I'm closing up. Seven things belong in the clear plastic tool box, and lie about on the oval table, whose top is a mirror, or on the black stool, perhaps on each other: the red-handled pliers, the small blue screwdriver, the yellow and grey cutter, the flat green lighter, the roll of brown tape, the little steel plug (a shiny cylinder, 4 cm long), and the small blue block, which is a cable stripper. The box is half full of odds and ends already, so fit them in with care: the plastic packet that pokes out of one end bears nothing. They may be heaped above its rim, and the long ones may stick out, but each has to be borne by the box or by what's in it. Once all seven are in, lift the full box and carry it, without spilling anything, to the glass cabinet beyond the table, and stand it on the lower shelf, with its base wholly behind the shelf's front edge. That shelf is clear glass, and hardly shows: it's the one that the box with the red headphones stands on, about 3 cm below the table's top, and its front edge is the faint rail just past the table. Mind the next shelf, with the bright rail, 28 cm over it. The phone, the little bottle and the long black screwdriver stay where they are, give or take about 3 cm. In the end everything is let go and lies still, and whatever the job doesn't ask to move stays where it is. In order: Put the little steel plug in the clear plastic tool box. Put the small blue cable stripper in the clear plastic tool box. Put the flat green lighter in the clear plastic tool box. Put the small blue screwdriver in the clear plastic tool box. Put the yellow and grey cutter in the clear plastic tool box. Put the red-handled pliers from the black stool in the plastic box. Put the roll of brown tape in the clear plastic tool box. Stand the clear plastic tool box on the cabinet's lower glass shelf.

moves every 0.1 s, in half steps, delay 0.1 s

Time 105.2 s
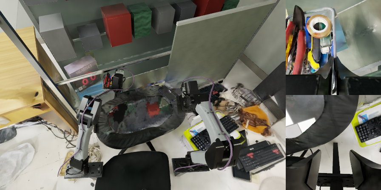C556 R565709362496591540600500510055 L453738438488550586598521502003

L514578479483510496498
L514576479483508496498
L514576479483508496498
L514576479483508496498
L514576479483508496498
L514576479483508496498
L514572479483508496498
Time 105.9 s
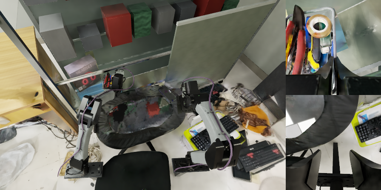C556 R565709362496591540600500510055 L453739439488549586598521502003

L512570476483508496498
L510568476482508498498
L509552482486506497498
L509536490492504498498
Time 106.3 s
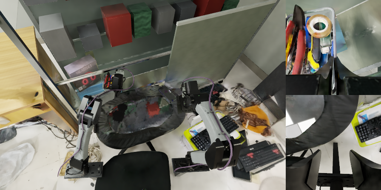C556 R565709362496591540600500510055 L453739439489549587598520501003

L507520496497504497498
L508504500502502499498
L508504500
L507506498
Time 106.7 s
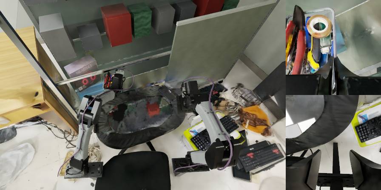C556 R565709362496591540600500510055 L454739440490548587598519501003

L507506498
L507506498
L507506498
L507506498
L503506497
L501506496
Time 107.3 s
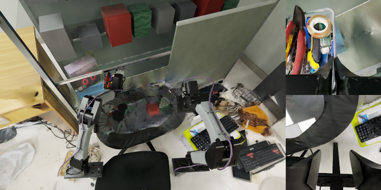C556 R565709362496591540600500510055 L454739440490547588598519501003

L501506496
L501506496
L499506496
L499506496
L499506496
L499506496496500499514
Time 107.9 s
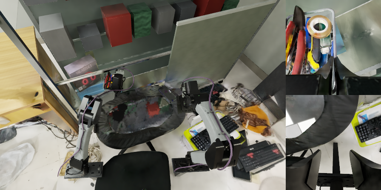C556 R565709362496591540600500510055 L454739440490547588598519501003

L499506496496500499514
L498508493496500501512
L495512488491500502500
L495514488491500502500
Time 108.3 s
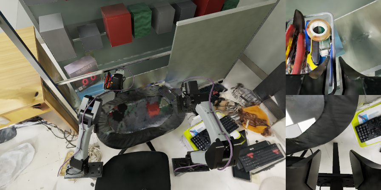C556 R565709362496591540600500510055 L455738441492544589598518501016

L495514488491500502500
L495514486491500502500
L495512488493498502500
L496508491493498502500
